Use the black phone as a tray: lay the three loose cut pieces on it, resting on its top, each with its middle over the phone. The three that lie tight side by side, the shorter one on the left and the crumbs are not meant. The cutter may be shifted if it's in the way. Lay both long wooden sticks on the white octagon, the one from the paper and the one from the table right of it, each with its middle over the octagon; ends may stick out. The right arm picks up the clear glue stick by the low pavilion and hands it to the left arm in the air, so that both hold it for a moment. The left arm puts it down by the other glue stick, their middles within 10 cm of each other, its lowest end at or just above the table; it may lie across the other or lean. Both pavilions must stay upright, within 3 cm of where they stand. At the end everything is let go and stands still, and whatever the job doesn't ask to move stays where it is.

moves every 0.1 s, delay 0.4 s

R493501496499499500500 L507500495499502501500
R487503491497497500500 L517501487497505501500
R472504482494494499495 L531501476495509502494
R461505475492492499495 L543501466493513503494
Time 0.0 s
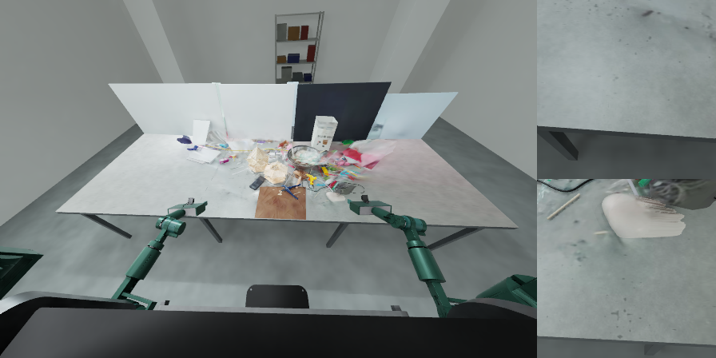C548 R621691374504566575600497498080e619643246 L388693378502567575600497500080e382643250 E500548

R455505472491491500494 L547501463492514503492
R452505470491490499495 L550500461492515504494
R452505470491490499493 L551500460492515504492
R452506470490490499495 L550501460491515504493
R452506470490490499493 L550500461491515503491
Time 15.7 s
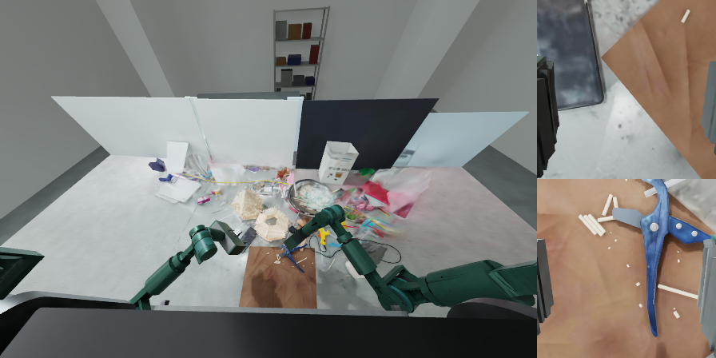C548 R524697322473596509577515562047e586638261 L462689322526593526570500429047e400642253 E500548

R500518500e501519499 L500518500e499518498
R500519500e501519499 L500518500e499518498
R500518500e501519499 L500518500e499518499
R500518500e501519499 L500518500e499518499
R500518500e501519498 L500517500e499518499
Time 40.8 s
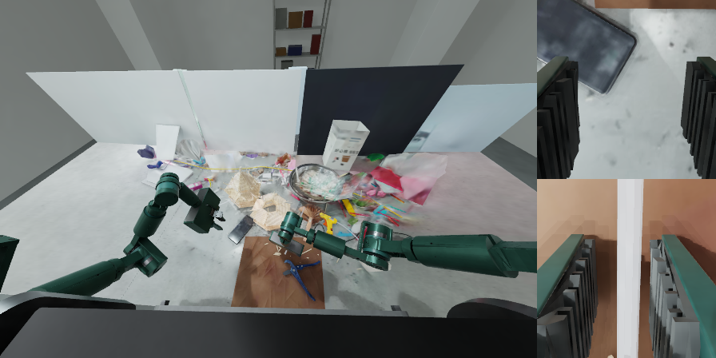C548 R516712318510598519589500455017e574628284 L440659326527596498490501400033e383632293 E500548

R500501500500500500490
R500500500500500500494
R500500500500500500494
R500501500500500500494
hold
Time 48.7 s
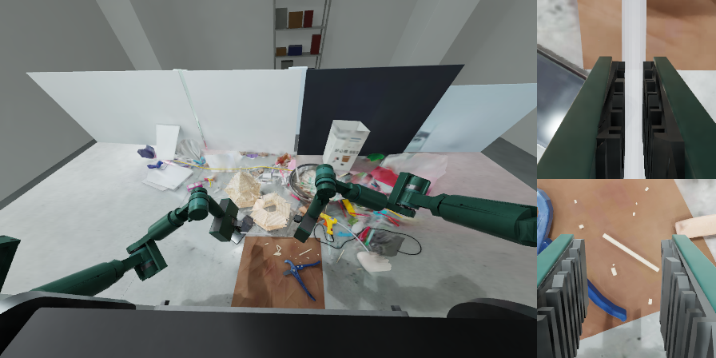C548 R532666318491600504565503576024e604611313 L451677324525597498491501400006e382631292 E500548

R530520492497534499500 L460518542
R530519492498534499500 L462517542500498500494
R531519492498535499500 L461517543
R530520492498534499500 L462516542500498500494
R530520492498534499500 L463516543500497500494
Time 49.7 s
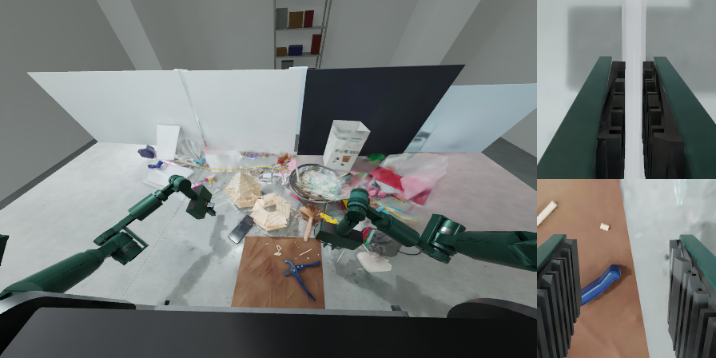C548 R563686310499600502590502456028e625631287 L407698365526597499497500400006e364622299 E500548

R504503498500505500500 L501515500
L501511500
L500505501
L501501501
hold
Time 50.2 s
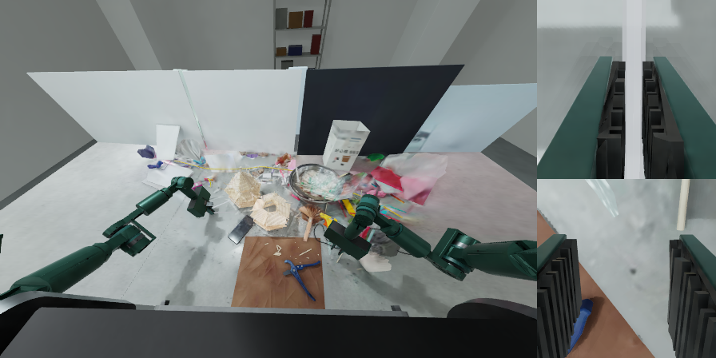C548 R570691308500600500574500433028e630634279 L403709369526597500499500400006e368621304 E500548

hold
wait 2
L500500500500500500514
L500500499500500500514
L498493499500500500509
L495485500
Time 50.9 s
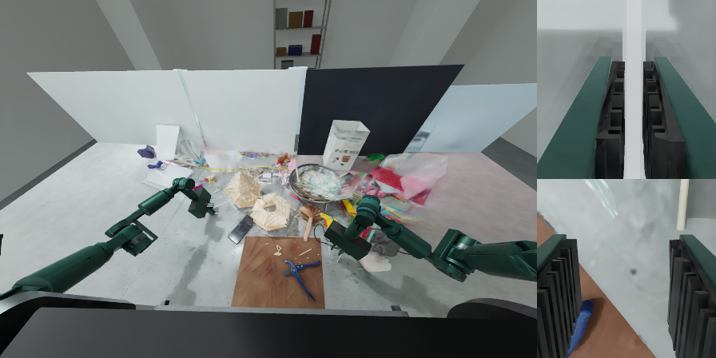C548 R570691308500600500574500432028e630634279 L403710370526597500499500400007e369621304 E500548

L492475499
L490468498
L484468482
L480470467
L497482460500495502500
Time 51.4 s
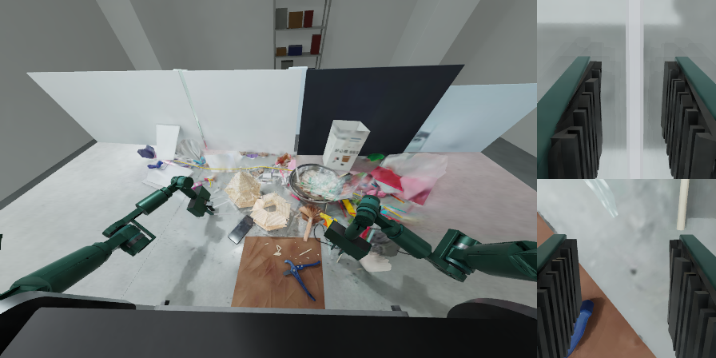C548 R570691308500600500574500432028e630634279 L402704370526597500498501400020e365620302 E500548

L519490462500491503500
L539498464500489504500
L548502467500487505500
L554504468500487505500
L554503469500487505500
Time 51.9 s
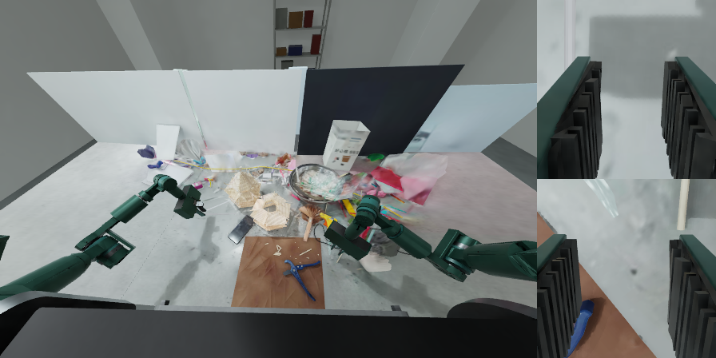C548 R570691308500600500574500432028e630634279 L400691357525597502505501400020e355622293 E500548

L554503469500487505505
L554503469500487504505
L554502468500487504500
L554502468500486505500e558513485
L555502469499486505500e561509484
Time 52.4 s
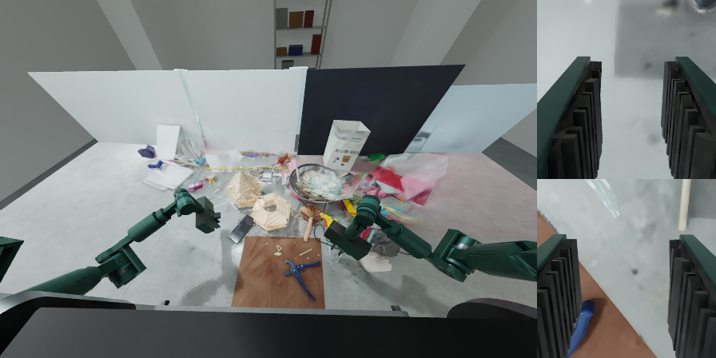C548 R570691308500600500574500432028e630634279 L425692340515599507530502405021e369632286 E500548

L555502468499487504500
L554502468500487504500
L554502469500486505500
L549501472500488505505
L544500475500489504505
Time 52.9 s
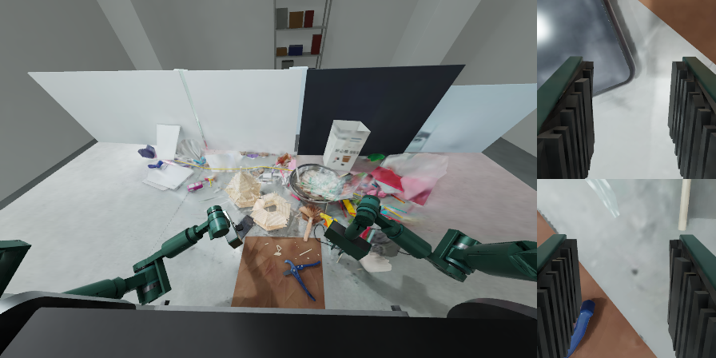C548 R570691308500600500574500432028e630634279 L457694321503600509556505417024e399637278 E500548

L529500484500492502500e522491505
L519500490500496501500e509493511
L507500497
L502499499
hold
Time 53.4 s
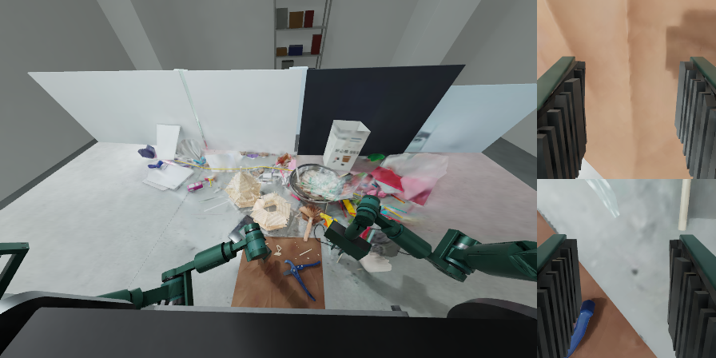C548 R570691308500600500574500432028e630634279 L480695306493599508572510431029e422635272 E500548

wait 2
B500495500
B500490500
B500486500
B500483500
B500483500
B500483500
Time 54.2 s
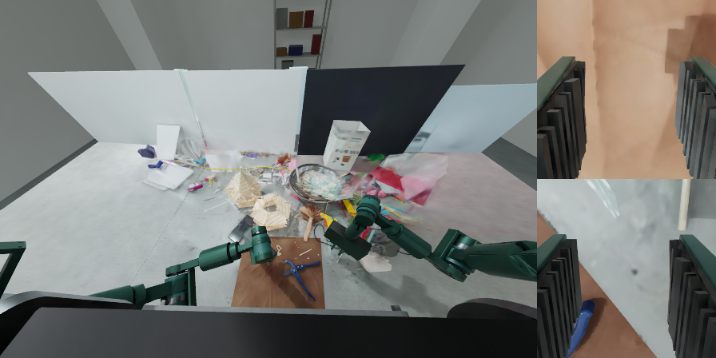C548 R571691308500600500574500432028e631634279 L482695306492599507573511433029e425633274 E500548

B500483500
B500483500
B500482500
B500482500
B500487500
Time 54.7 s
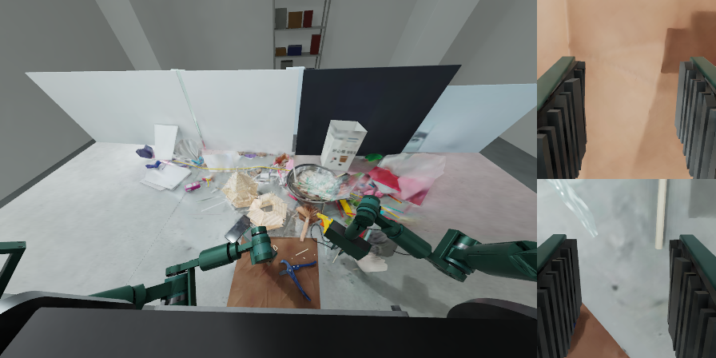C548 R573690307500600500573500432028e633633277 L484694305492599507573511433029e427632274 E500548

B500492500
hold
hold
hold
hold
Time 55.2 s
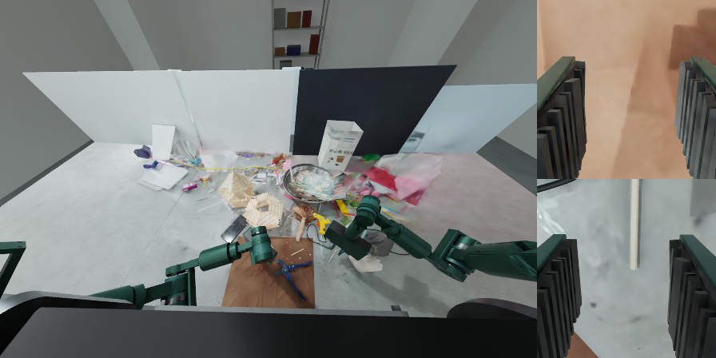C548 R568693304500600500574500432028e628636274 L479697302492599507573511433029e422635271 E500548

R501508500500500500496 L506503505
R501516500 L513504509
R501525500500501500493 L526506518
R501531500500501500495 L536509526e528473529
R501525499 L531511523e524474527
R500517498 L522513516
R500512499 L511515508
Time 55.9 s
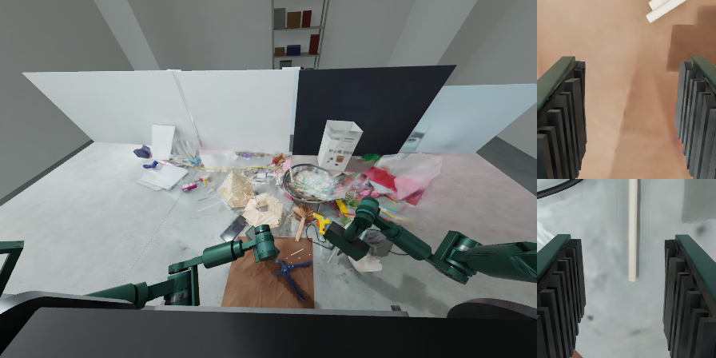C548 R568699305500600500573501431023e628636272 L484699306492599507574511433029e426631274 E500548

R500509500 L504514504
R500505500 L500512500
L500509500
L500505500
hold
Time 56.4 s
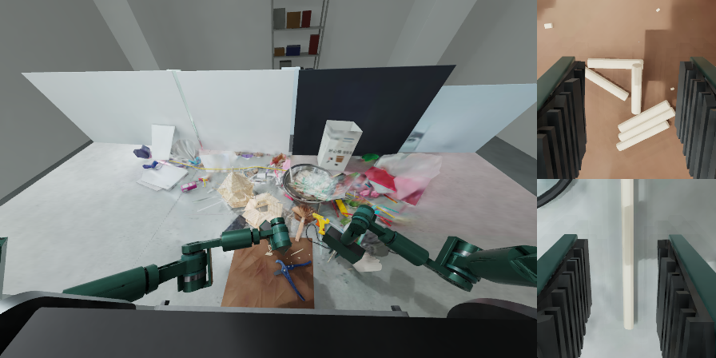C548 R569708304500600500572500431022e628637269 L494706313492599507573511433029e435622283 E500548

hold
hold
R500502500
R500504500
R500504500
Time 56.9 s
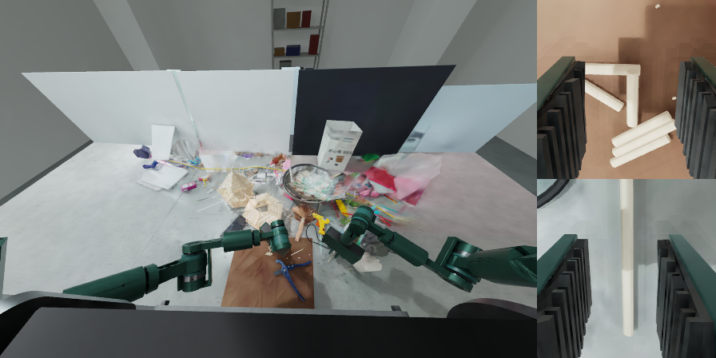C548 R568708304500600500572500431022e628637269 L494709313492599507573511433029e436622283 E500548

R500504500
R500504499
R500504499
R500505500
R500505500
R500504499
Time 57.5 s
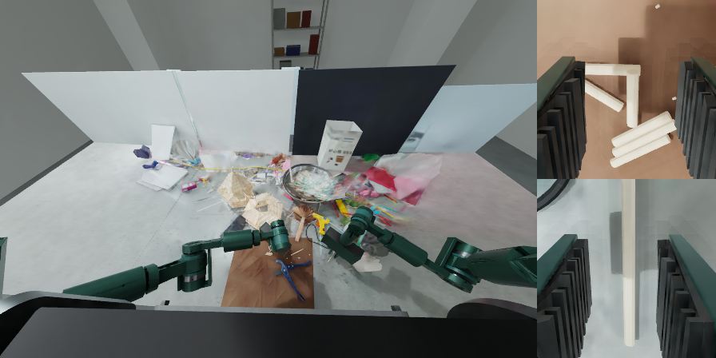C548 R568710304500600500572500431022e628638268 L494709313492599507573511433029e436622283 E500548

R500503500
R500503500
R500503500
R500503500
R500503500
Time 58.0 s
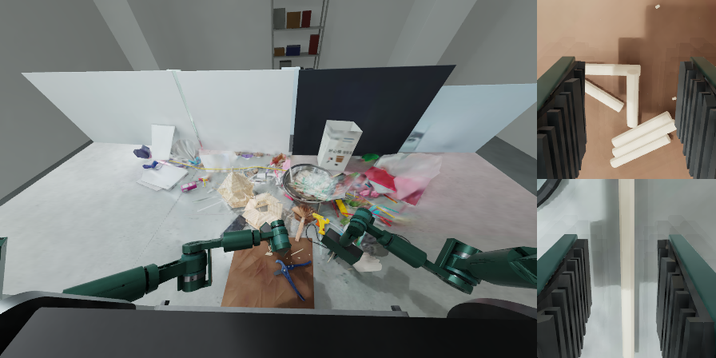C548 R568712304500600500573500431022e628638268 L494709313492599507573511433029e436622283 E500548

R500503500
R500500500
R500500500
R500500499
R500499500
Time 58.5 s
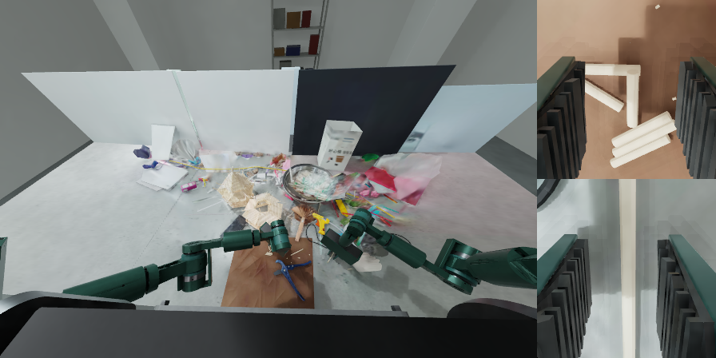C548 R568713304500600501573500431022e628638268 L494709313492599507573511433029e436622283 E500548

hold
R500500500500500500479
R500501499500500500479
R500501499500500500488
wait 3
L500502500500501500484
L500504500500501500484
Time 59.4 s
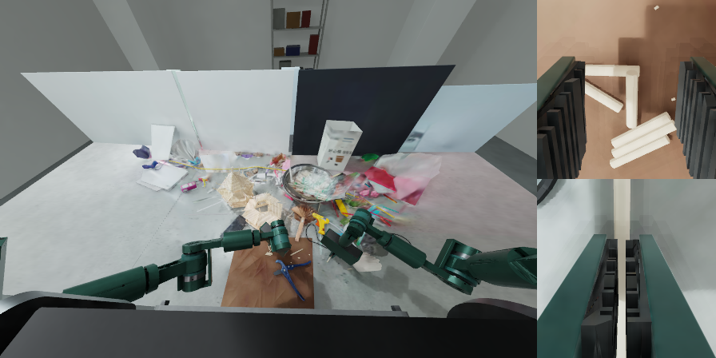C548 R568713304500600501573500431004e628638268 L494709313492599507573511433029e436622283 E500548

L500504501500500500491
L500502501
L500502501
L500504501e497497509
L499504501e497496510
L499502501
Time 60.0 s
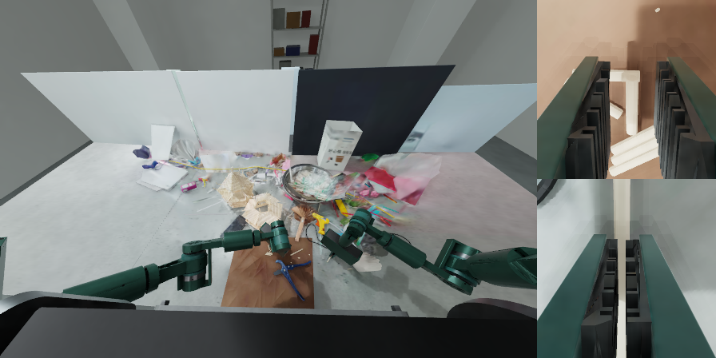C548 R568713304500600501573500431004e628638268 L494710313492599507573510432014e436621283 E500548

L500503501
L500504500
L500504500
L500503500e498497507
L500502499e498496509
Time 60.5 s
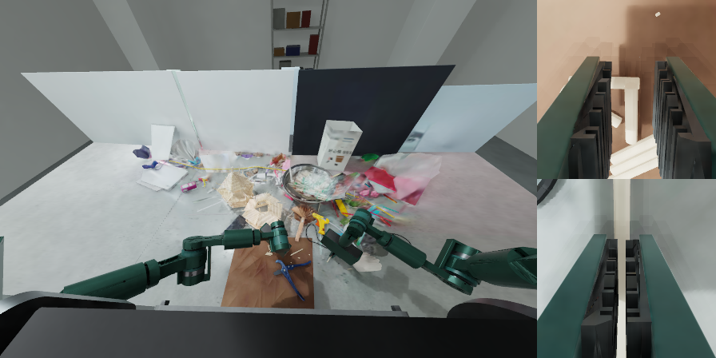C548 R568713304500600501573500431004e628638267 L494712314492599507573511433014e436620286 E500548

L500502500
L500503501
L500503500
L500500500
L500500500
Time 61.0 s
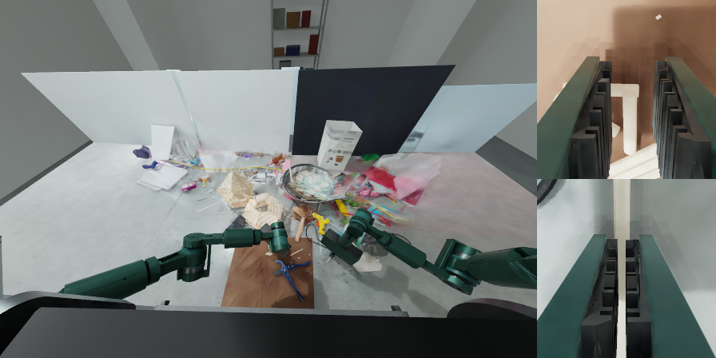C548 R568713304500600501573500431004e628638268 L494713313493599507573510432014e436619287 E500548

hold
L499500500
hold
L499500500500500500486
L500501500500500500486
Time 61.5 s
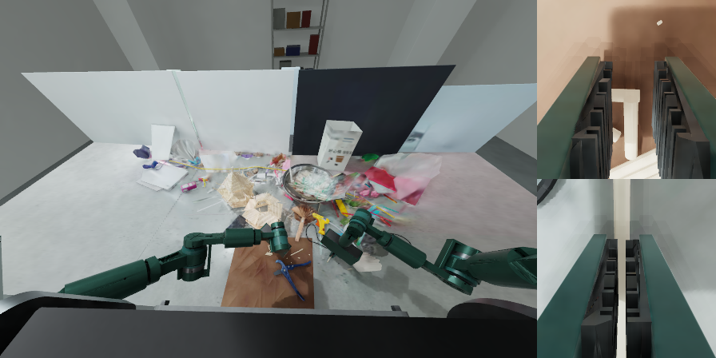C548 R568713304500600501573500431004e628638267 L494713314493599508573510432014e436619287 E500548

L500501500500500500495
hold
hold
hold
R500490500 L499491500
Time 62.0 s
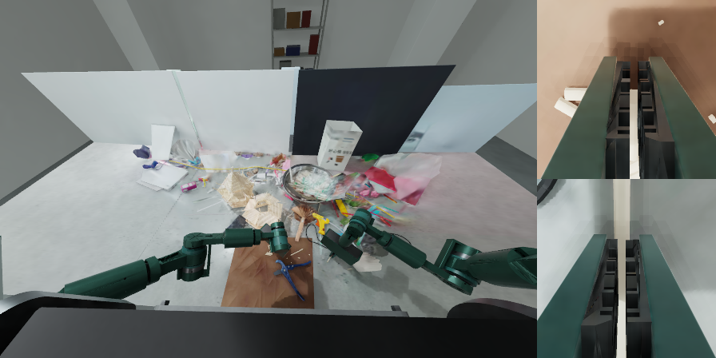C548 R568713304500600501573500431004e628638268 L494713314493599508573510432004e435619287 E500548

R500481501 L499482500
R505470508 L484476499
R513461516500501500497 L468472497499500499497
R527474532500503500497 L450484497498500499497e440516520
R537492544500504500497 L442498496498500499497e435517511
R542498548500504500497 L436502502498499499497
R541499548501504500497e515488513 L438501509498499498497
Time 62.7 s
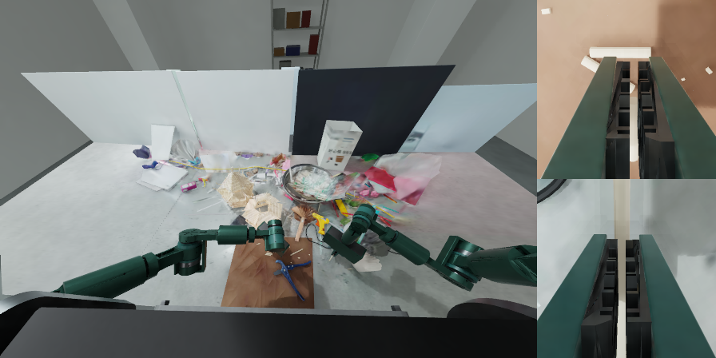C548 R571701306500600499573500431004e631636271 L488703312494600507572509432004e424622292 E500548

R541499548501504500497e511489513 L442501521
R540500546500504500497 L447501530499500499497
R534506539500504500497 L449500536498500498497
R526513530500503500497 L451500538e461493504
R514522516 L458500534499499499497e471494502
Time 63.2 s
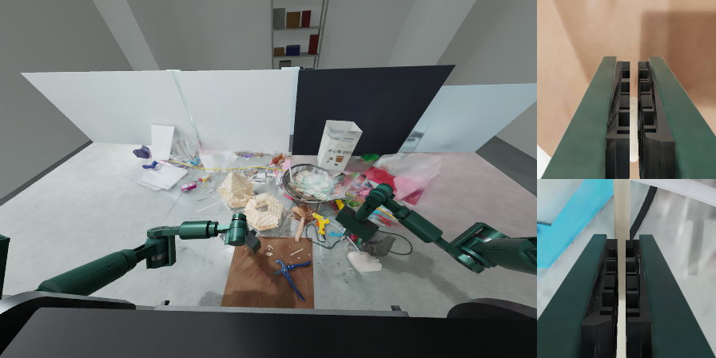C548 R590700327500600500568500427004e639629279 L460702315496600504573505432004e396627298 E500548

R503528505 L465501528
R499522500 L479511517499499499497
R499513500 L491520508
R500506500 L497517502
L500512499
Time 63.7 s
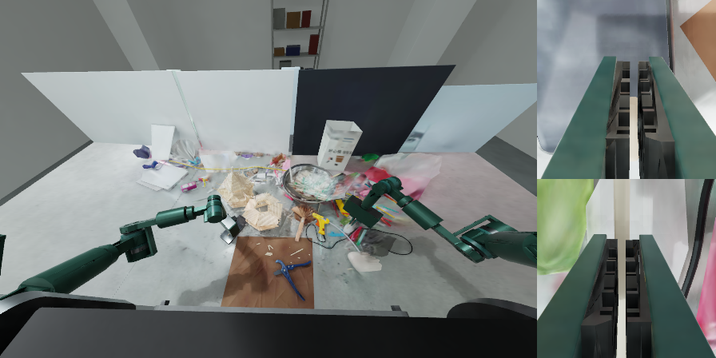C548 R604708343500600500565500424004e641626284 L434703334499600501573501431004e375624301 E500548

L501506500
L500502500
hold
hold
R500500500500500500514 L500500500500500500514
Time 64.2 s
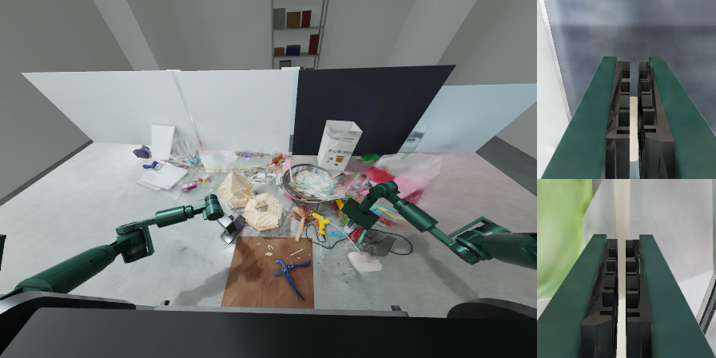C548 R603711343500600500565500424004e639627283 L432709337500600500574500432004e373624300 E500548

R500500500500500500509 L500500500500500500509
R500493500 L500492500
R500486500 L500484500
R499471500 L505480496500496500500
R498458499 L510477493500492500500
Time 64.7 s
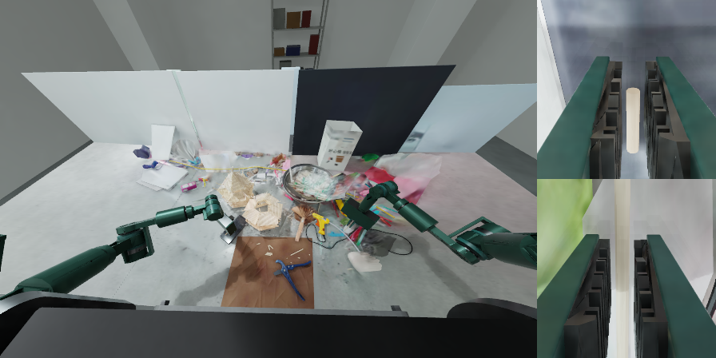C548 R603711343500600500565500424011e639627283 L432709337500600500574500432011e373624300 E500548

R489463491500502500500 L526487480500481500500
R479473481500505499500 L540497469500471500500
R468488470500507500500 L547501462500468499500
R461498463500507500500 L547500462500467500500
R458501460500507500504e472523480 L550500466500466500505e550519472
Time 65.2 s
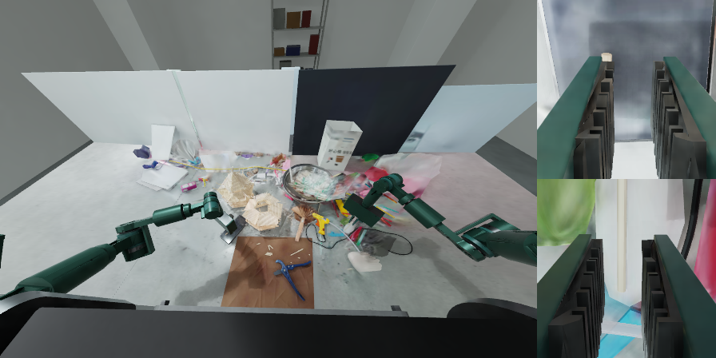C548 R602698341500600500564500423013e641625284 L435701334500600500581501441013e375624300 E500548

R458501461500508500500e468523479 L553500471500466500505e553515470
R458501461500508500500 L551500479500465499500
R458501462500507500500 L548500488500465499500
R464500468500507500500 L548499496500466499500
R468500471500506500500 L549499501500465500500
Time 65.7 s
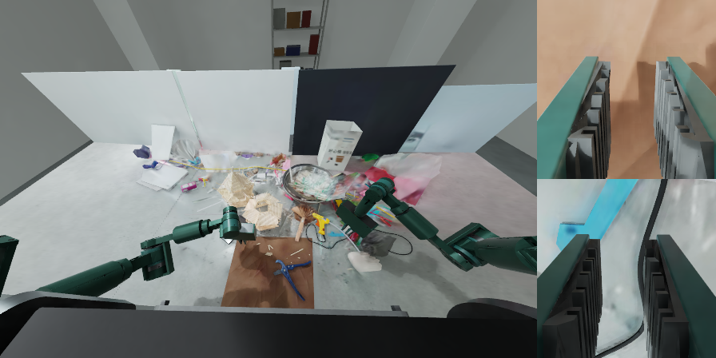C548 R582693323500600500551500414016e631633278 L462701314499600501600501507017e399632289 E500548

R479500480500504500500 L548499504500466500500
R487500488 L547498504500468499500
R495500495 L534504503500478499500e530480506
L522510502500487500500e516484511
L509515502500493500500
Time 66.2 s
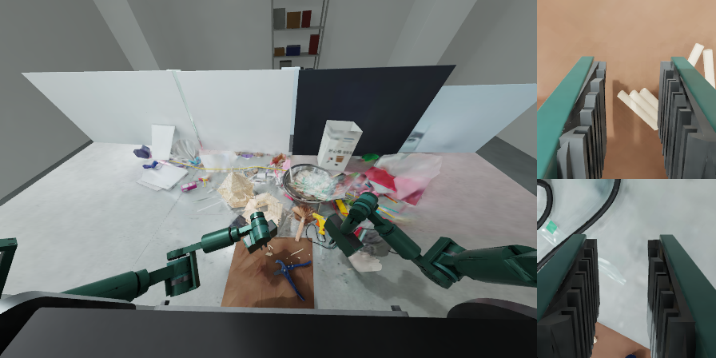C548 R563693307500600500542500409016e618639271 L487702312499600500573501568017e423630281 E500548

L504515501
L500513500
L500510500
L500505500e499498506
Re504498504 Le498498505
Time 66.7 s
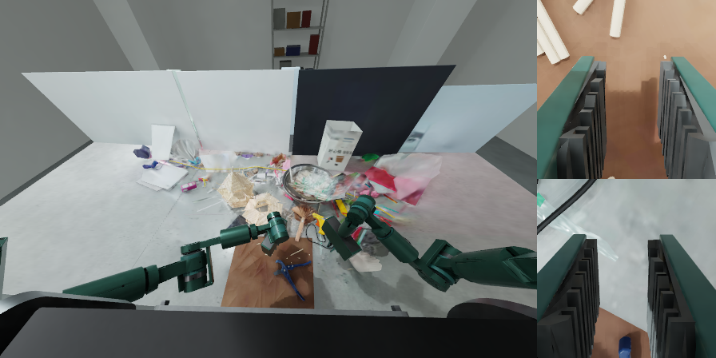C548 R563693306501600500541500409016e616640270 L497706314501600500554500584017e434623283 E500548

Re504498503
hold
hold
hold
hold
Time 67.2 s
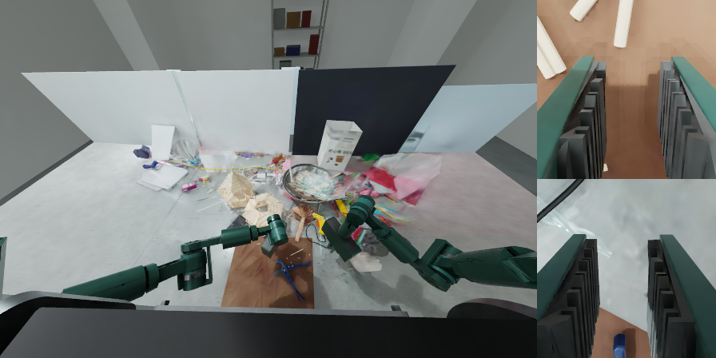C548 R562693305501600500541499409016e616640270 L497709313500600500554500584017e434622284 E500548

L499502500501499501500
L498503500501498501500
L498504500
L498504500500498500500e496498507
L498503500e496497509
L498503501
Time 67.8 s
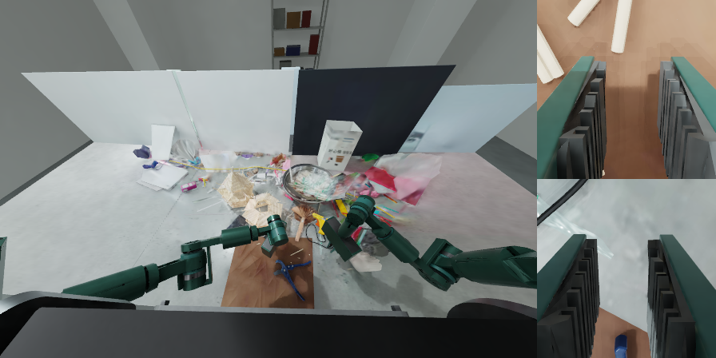C548 R562693306501600500541500409016e617640270 L497710314500600500553500585017e434622284 E500548

L500503501
L500504500
L500504500
L500503499e500496507
L501502499e499495509
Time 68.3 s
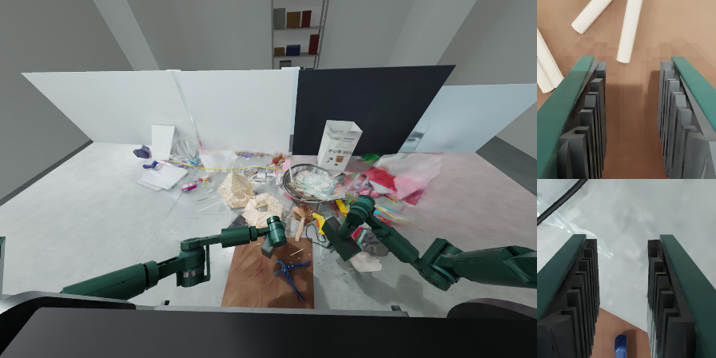C548 R562693306501600500541500409016e617640270 L496712314500600501551500586017e433622286 E500548

L500503501
L500503501
L500503500
L500500500
L500500500
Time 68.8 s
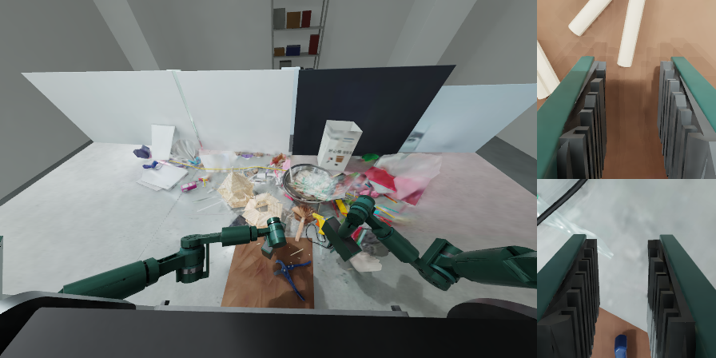C548 R562693306501600500541500409016e617640270 L496713313500600501551500586017e433621287 E500548

hold
hold
L495500503
L489500506
L491501505500500500482
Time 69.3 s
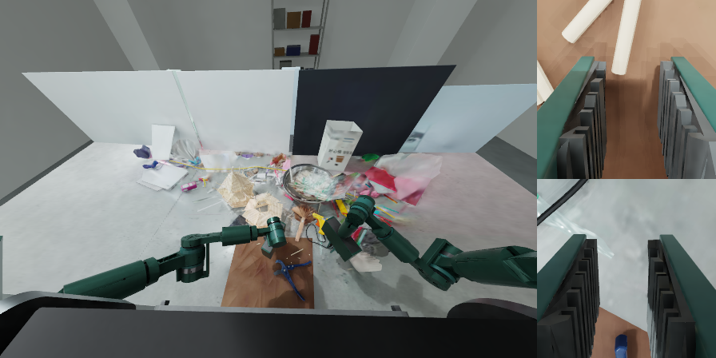C548 R562693306501600500541500409016e617640270 L496713314500600501551499586017e433621288 E500548

L497502502500500500482
L500501500500500500491
Le500497505
Le500497505
hold
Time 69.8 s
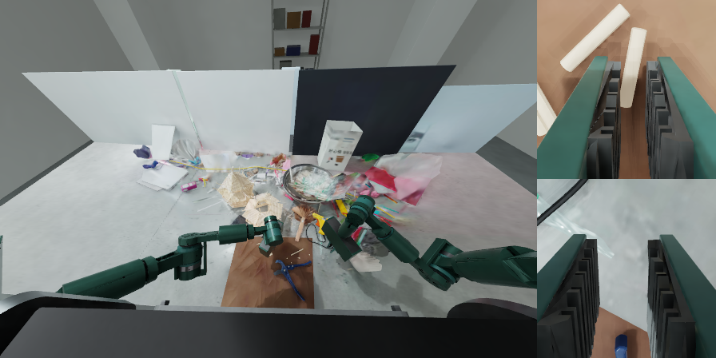C548 R562693306501600500541500409016e617640270 L494713315500600501551499586004e430622289 E500548

hold
hold
R492501501 L499492500
R485502501 L499484500
R468504502 L488477497500507500497
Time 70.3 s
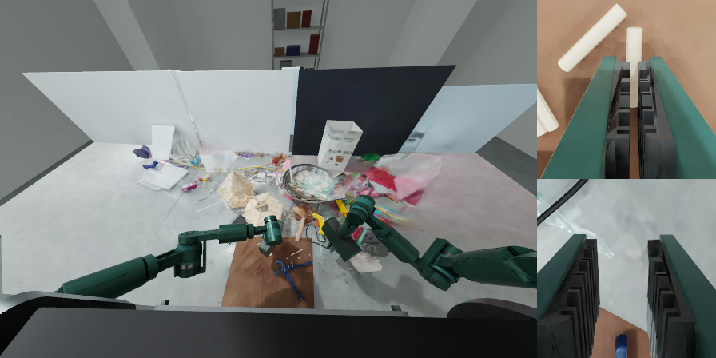C548 R562693306501600500541500409016e615640270 L494713315500600501552499586004e429621291 E500548

R455506503500501501500 L478473495500515500497
R446505504 L462484494500525501497
R445505504 L452495491500532501497
R448505504 L447500495500534501497
R452505504 L448501501500535500497
R468514502e471496495 L448501514499533500497
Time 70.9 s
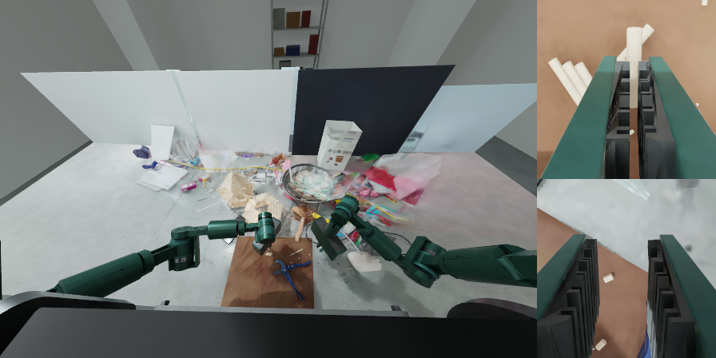C548 R548696307501600500540499408016e604640272 L487703314500600501565499576004e419623295 E500548

R484522501e486500491 L449501525499531500497
R494520500 L451500535500530500497
R498514500 L454500538500529500497
R500511500 L461500534501525500497e470487508
R501510499 L467502528500521500497e477491504
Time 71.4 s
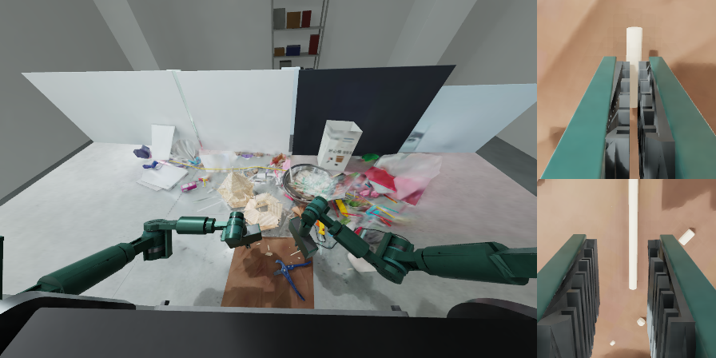C548 R525702310500600500540500408016e584637273 L458703317500600500599500515004e391622304 E500548

R500506500 L482511516500511500497
L492519507
L499517501
L500513499
L501506500
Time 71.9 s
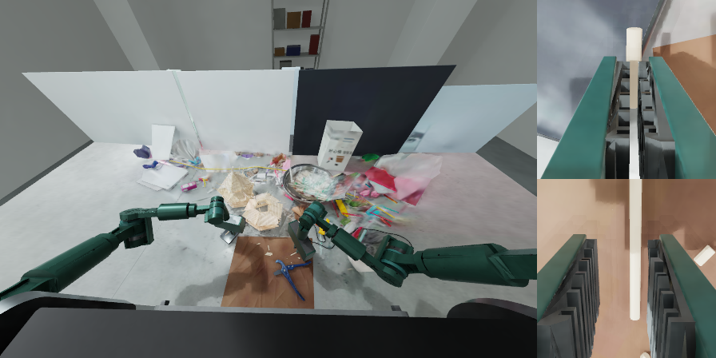C548 R525707310500600500540500408016e583637272 L441704332500600500597500474004e376616309 E500548

hold
hold
hold
R501501499 L500500499500501500514
R501503499 L500500500500501500509
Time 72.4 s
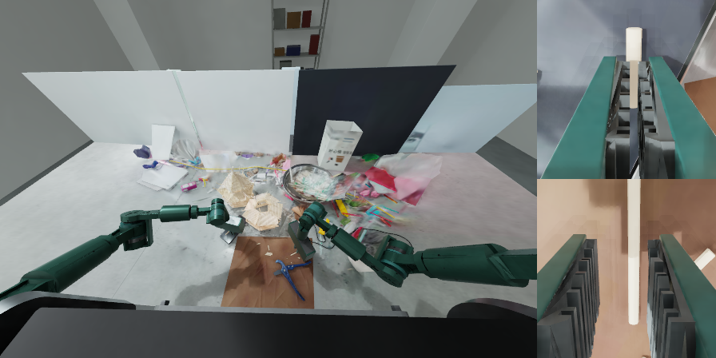C548 R525708310500600500540500408016e583638272 L440710333500600501596500474004e376618308 E500548

R501504499
R500503499
R501504499
R501504499
R501504499
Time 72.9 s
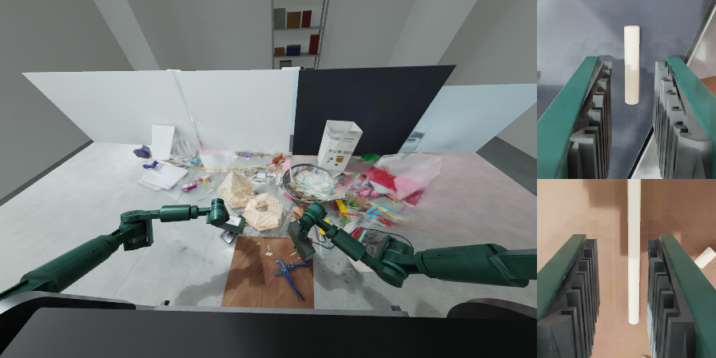C548 R525708310500600500540500408016e583638272 L440710333500600501596500473013e376618308 E500548

R500503500
R500503500 L500498500
R500504500 L500497500
R500505500 L500496500
R501504500e504500504 L500497500
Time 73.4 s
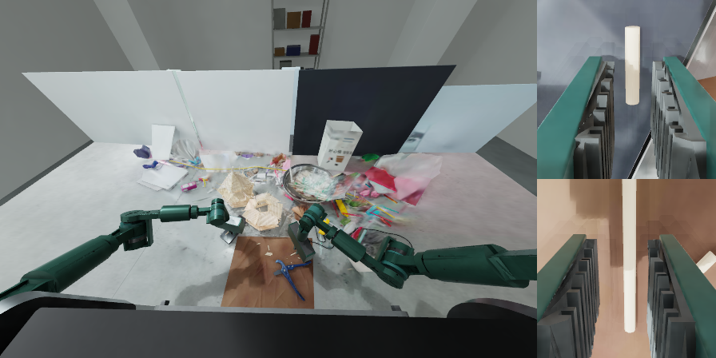C548 R525710309500600500540500408016e583638271 L440710333500600501596500473013e376618308 E500548

R501502500e505500504 L500497500
R501501500 L500496500
R500501500 L500496500
R500502500 L500496500
L500497500
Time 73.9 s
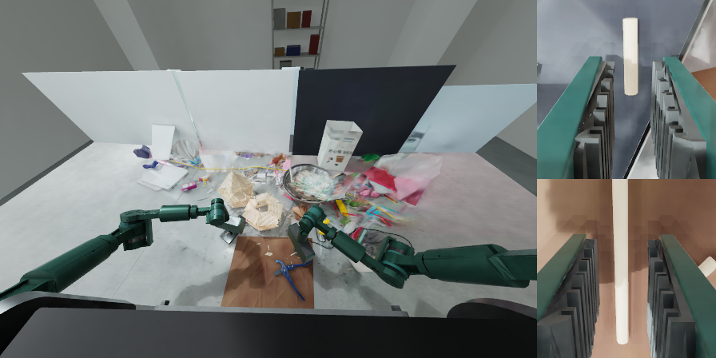C548 R525712308500600500540500409016e584638271 L440709332500600500596500472013e376617308 E500548

L500498500
R500501500 L500497500
L499496500
R500502500 L500496500
L500497500
